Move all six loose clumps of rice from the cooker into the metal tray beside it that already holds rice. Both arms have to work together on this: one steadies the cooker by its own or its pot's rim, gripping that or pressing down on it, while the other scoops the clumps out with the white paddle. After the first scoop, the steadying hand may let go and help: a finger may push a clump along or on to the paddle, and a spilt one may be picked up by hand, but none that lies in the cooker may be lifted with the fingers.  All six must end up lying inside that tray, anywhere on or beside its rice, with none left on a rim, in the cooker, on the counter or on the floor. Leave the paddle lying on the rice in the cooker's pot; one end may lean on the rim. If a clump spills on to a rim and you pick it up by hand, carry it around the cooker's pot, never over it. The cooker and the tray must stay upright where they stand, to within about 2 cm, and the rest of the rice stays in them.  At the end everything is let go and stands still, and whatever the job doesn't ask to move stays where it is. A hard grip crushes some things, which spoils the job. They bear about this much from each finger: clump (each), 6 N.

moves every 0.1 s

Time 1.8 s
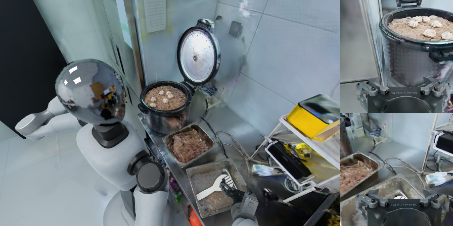C546 R579692317528559576594501465102e481655213 L416692470573561531540499408102e318658366

R497507501499502501500
R494513502497504501500
R485528507494507503484e490481497
R479541510492511505485e491475497
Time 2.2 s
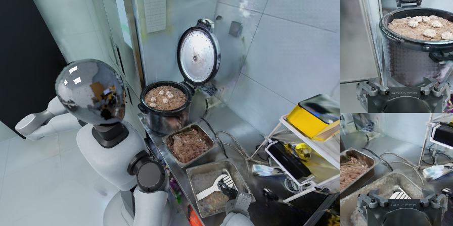C546 R578697317533563571591500458099e478653213 L416692470573561531540499408102e318658366

R470552511490512507476
R469552512490512507484
R472549514492513506476e512498499
R475547514493514506484e522498499
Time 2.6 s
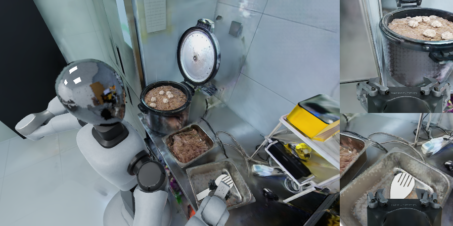C546 R568721320541576551577500437068e480651213 L416692470573561531540499408102e318658366

R478547510494515506488
R484543509497517504495
R490538508500518502500e532512504
R492536507501518501500e542507505
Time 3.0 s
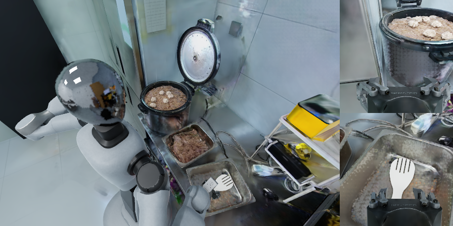C546 R565737322551579535557500418060e490656214 L416692470573561531540499408102e318658366

R493532502499514502500
R495526502500511502500
R499516502501508500500
R499511502500505500500e514506504
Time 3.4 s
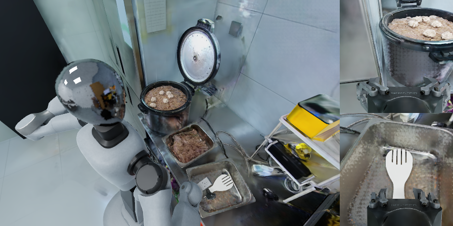C546 R563746322554579527544500410060e499662216 L416692470573561531540499408102e318658366

R500505501e511501502
R500502501
hold
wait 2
R501502500500500501500
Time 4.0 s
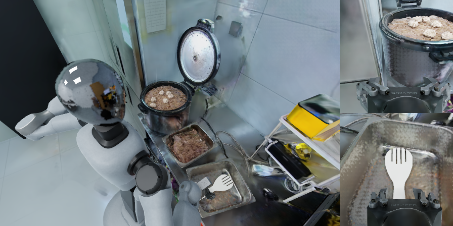C546 R563747322555579526543500410060e501662217 L416692470573561531540499408102e318658366

R501504500
R502505500499500502500
R501505500
R501504500499500501500
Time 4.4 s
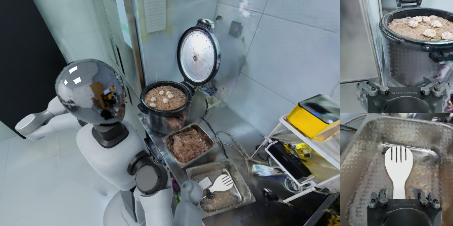C546 R563749322553581526543501410060e503663217 L416692470573561531540499408102e318658366

R500505500
R501505500499500502500e511498502
R501505500e512497502
R502504500499500501500
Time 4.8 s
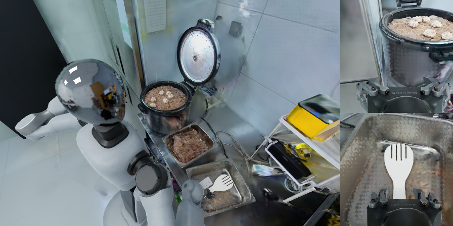C546 R564751322551582525543501410060e506662218 L416692470573561531540499408102e318658366

R500505500
R500505500
R500504500499500501500
R501504500
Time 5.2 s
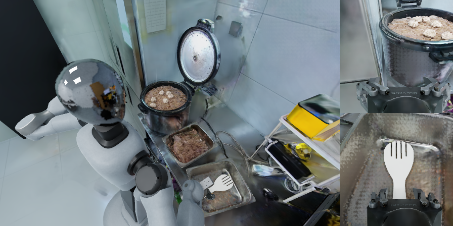C546 R563752322550583524543500410060e508663219 L416692470573561531540499408102e318658366

R501504500
R500505500
R500505500
R501505500
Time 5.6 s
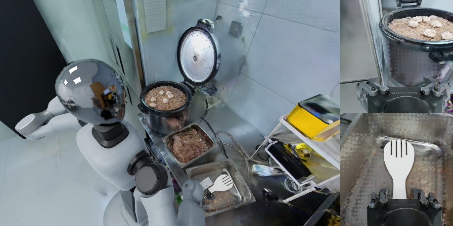C546 R563754322550584524543500410060e508664219 L416692470573561531540499408102e318658366

R500505500
R501504500
R500505500
R499506499
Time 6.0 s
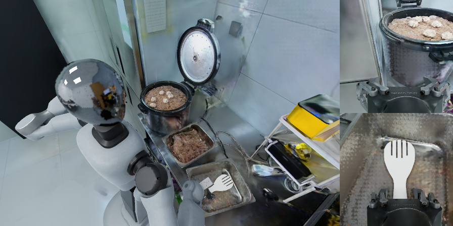C546 R564755323551583524543500410060e509664219 L416692470573561531540499408102e318658366

R500500500500500500500
R500500500
hold
hold
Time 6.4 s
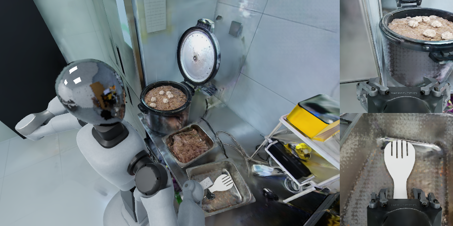C546 R564755323550583524543500410060e509664220 L416692470573561531540499408102e318658366

R500499500500500500460
R500498500500500500460
R499498500500500500460
R498499500500500500469
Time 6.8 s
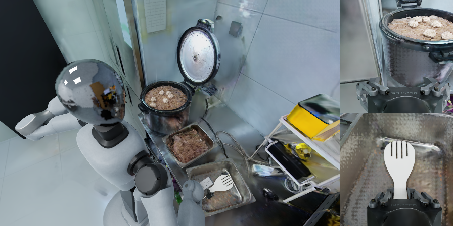C546 R564755323551583524543500410032e509664219 L416692470573561531540499408102e318658366

R499499500500500500469
R499499500500500500469
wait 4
R501493500500496500490
R501486499500493500490
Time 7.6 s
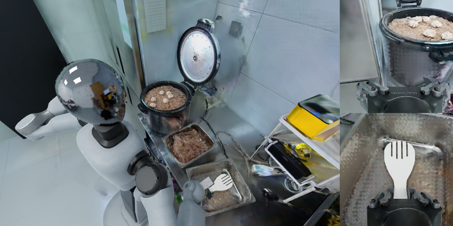C546 R564753323549583526546500411032e508661218 L416692470573561531540499408102e318657366

R503472498500487501490 Le496478499
R504462498499482501490 Le495471499
R506460494500478499490e480455488 L499502500
R504464494501476498490e480452490
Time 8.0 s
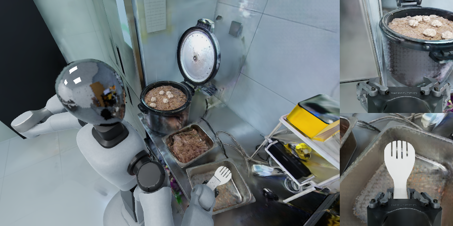C546 R564738324538583541570502429032e501648214 L416692470573561531540499408102e317651366

R502470491499474498490 Le497478500
R504471493500474498490 Le497474500
R505475497500474498490
R504477502500474498490
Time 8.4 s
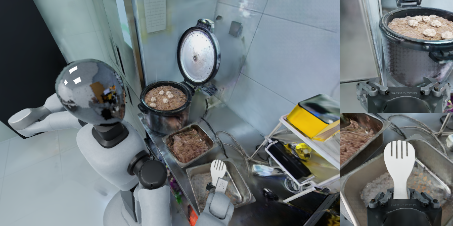C546 R563728324523582552591501458032e497637213 L416692470573561531539499408102e317648366

R496487513499474499490 L504495500500502500492
R489495521498473500490e535507508 L507492500500503500492
R484498531497473500490e545515513 L515485501500506500469
R486497538497475499490 L521479501499509501473e498484531
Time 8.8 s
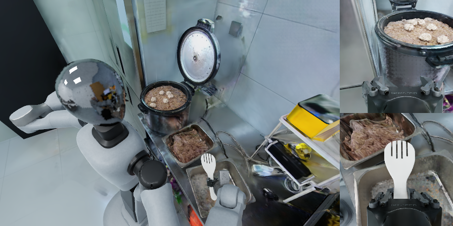C546 R558725331502584555600500496032e510638216 L419688470574561527535499406088e316646371

R481499547496477499490 L525475501500511501460e499483537
R480500553495478499490 L524476502500511501470
R477500559494478498490 L527480500500509501460
R478500562494479497490 L529484499500507501470
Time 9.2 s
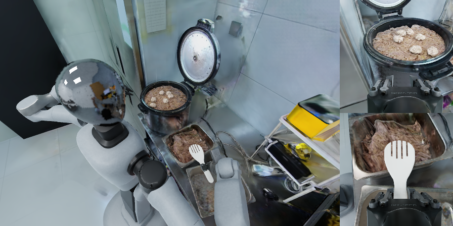C546 R548725355485588544595500531032e541638235 L431678469576563515519500402032e317642387

R476502564495481498490 L532491495499505500472
R477504563494483498490 L533497495499503500484
R483510551494489496490e545463583 L532501493500502500488
R486514542496493496490 L530503491500502500494
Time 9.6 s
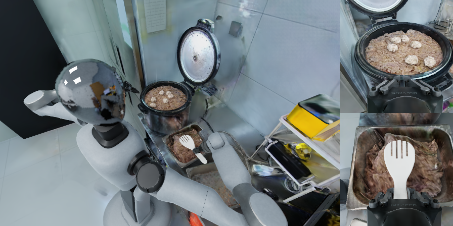C546 R540727377480591536588500548032e563631263 L442676468577563512516500401009e319642397

R488514526497496499490 L521504492499501500492
R492510517 L514503494
R498504508e503488517 L507502497
R499501502e501487510 L504502497e500493500
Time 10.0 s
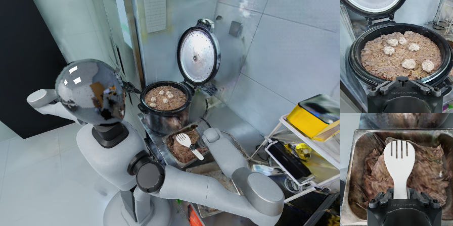C546 R536731384479592533586501551032e567627277 L448677466577563511515499401000e320642401

R503500500 L502502499e499493499
L501502499
hold
hold
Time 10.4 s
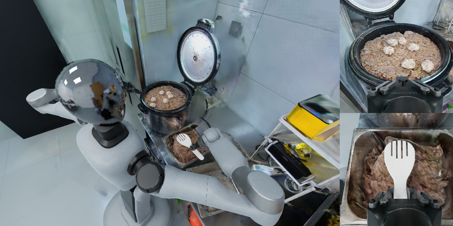C546 R536731384480592533586501551032e567626277 L449677466577563511515499401000e320641401

hold
hold
hold
hold
R498502503499500499490
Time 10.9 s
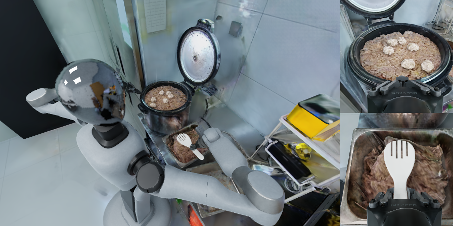C546 R536731384480592533586500551032e567625278 L449677466577563511515499401000e320641401

R495504505499501499490
R492507507499501499490
R490509507499502499490e502486523
R491508504e500481521
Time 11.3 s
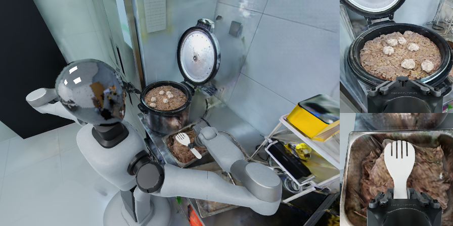C546 R534734388482593533588500548032e568624284 L449677466577563511515499401000e320641401

R498506499
R500504499500499500519
R500502500500500500519
R500502498502500501517e497484504
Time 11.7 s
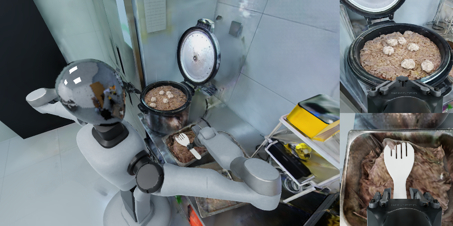C546 R534735388482593533587499549044e568621286 L449677466577563511515499401000e320641401

R500502496504500503506e496482499
R505503491508500505500
R505504490513500508500
R506505486517500511500
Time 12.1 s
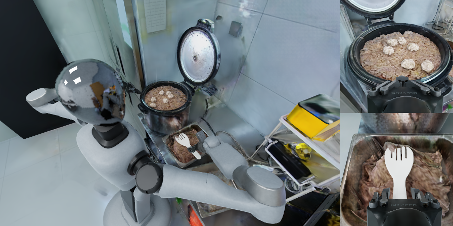C546 R534735387473584548586499550049e566621277 L449677466577563511515499401000e320641401

R507506485518500512500
R510508484517502511500
R509507485516501511500
R506507488511501508500
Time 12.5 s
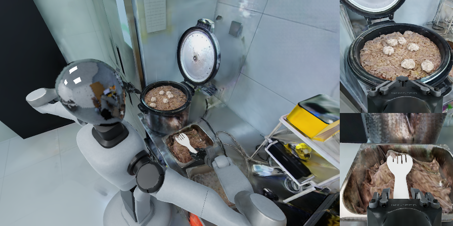C546 R536735383462565566586500551049e562630262 L449677466577563511515499401000e320641401

R507507491506501504500
R502503496503500502460
R501504497500500501460
R499502498500500500461
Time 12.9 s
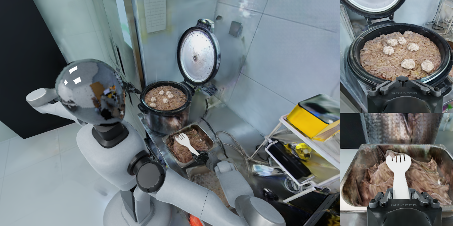C546 R538736381460560570587500550034e562632261 L449677466577563511515499401000e320641401

R499502498500500500467
R499502498499500500467
R499502498499500500467
R499502499
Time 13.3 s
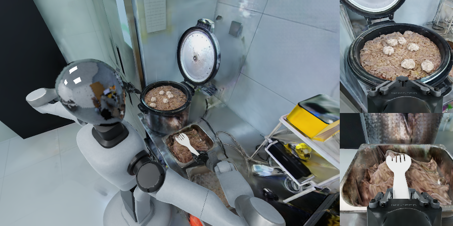C546 R538736381460560570587500550034e562632260 L449677466577563511515499401000e320641401

R499501499
R499501499
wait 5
R501495498
R501489498
R505471499500499501490
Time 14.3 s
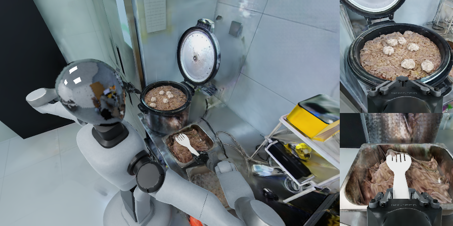C546 R538735379459561568587502550034e560632257 L449677466577563511515499401000e320641401

R508456500501498501490
R516439503502498499490
R518430502502497499490
R520424504503497498490
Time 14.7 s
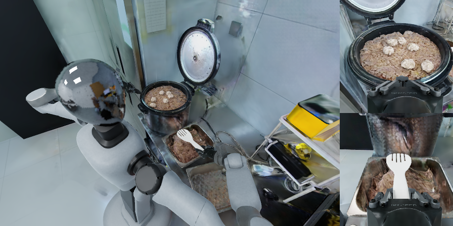C546 R542713377456562565584503554034e554632248 L449677466577563511515499401000e320641401

R521425502502497498490
R522425502502497498490
R523425502502497497490
R515432505500499497490
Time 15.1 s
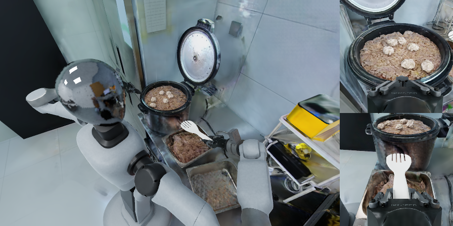C546 R549685376454563562582503557034e552630246 L449677466577563511515499401000e320641401

R507439509500500497490
R489452515498502496490
R477463521497505496490
R457474528495505495490 L500503500
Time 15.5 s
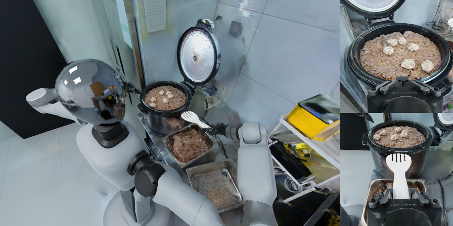C546 R545669383461568562586503551034e553622250 L449677466577563511515499401000e320641401

R449483532494507495490 L500506500
R442487534494507494490 L500512499
R441489535493507494490 L501515500
R448493531492507493490e478412548 L500514499
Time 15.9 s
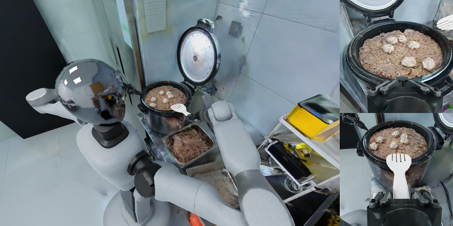C546 R525664396471574560591503540034e553603261 L449680466577563511515499401000e320640400

R454496529492507493490 L500511499
R466496523493506494490 L500509499
R473496517495503496490e468452536 L499508500
R484496513497502498490e468461523 L499507500
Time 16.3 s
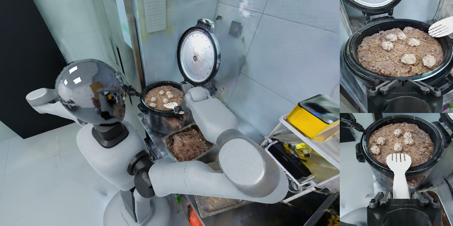C546 R509663406481582553595502531034e542577279 L450684466577563511515499401000e320640400

R493496509499502497490 L499506500
R497496506 L499505500
R498497503e492493502 L498505500
R499497502e494495501 L498505500
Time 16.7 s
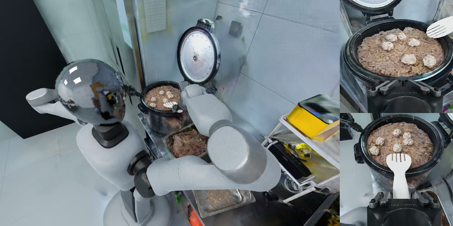C546 R508663407483583553595500530034e537572283 L450684466577562511515499401000e320640400

R499497501 L498505500
R499497502 L498505500
R498497502 L498505500
R499498501 L498505500
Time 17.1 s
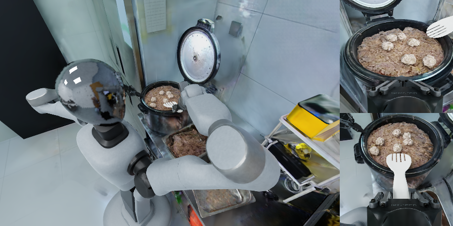C546 R508662408483583553595500530034e536571283 L450684466577562511515499401000e320640400

R499498501 L498505500
L498505500
L498505500
L498505500
L498505500
R499503501 L498505500
R498507502 L498506500
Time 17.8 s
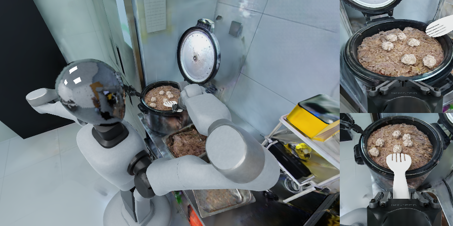C546 R508662408483583554595500530034e536571283 L450684466577562511515499401000e320640400

R496515503e484485515 L498506500
R495520504498500500490e479481521 L498506499
R499519502497500499490 L498506499
R499515503 L497506500
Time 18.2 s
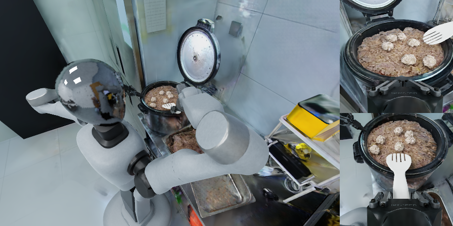C546 R506668410483583553595500531034e531566289 L450684466577562511515499401000e320640400

R499510503e488491512 L497506500
R499507503501501500490e484489509 L497506499e500505499
R499508508503501500490 L497506499e500505499
R497511511504500502490 L497506500
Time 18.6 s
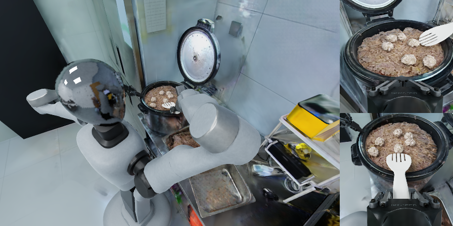C546 R505671414483581556595500530034e528564294 L450684466578562511515500401000e320641400

R494516516506500503490 L497506500
R492519521508500503490 L497506499
R489518524506500503490 L497506499
R488514527504500502490 L497506500
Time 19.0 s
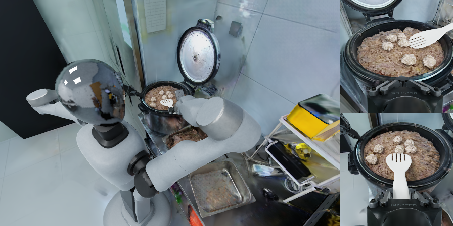C546 R502676423480574564595500530034e533567303 L450684466578562511515500401000e320641400

R489506532 L497506500
R489503533 L497506499
R489500535e506510532 L497506499
R489500535e509514531 L497506500
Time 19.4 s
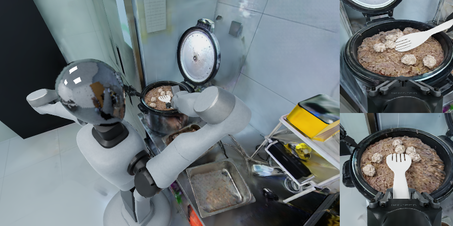C546 R497678436480574565595500530034e534569316 L450684466578562511515500401000e320641400

R488500535 L497506500
R489499534 L497506499
R492500528e509515523 L497506499
R494500523e514519518 L497506500
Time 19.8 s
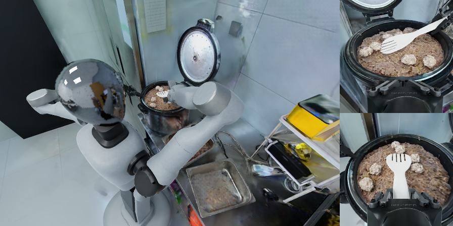C546 R493678447480574565595499530034e535573326 L450684466578562511515500401000e320641400

R496500515 L497506500
R498499510 L497506499
R500500504 L497506499
Re508507501 L497506500
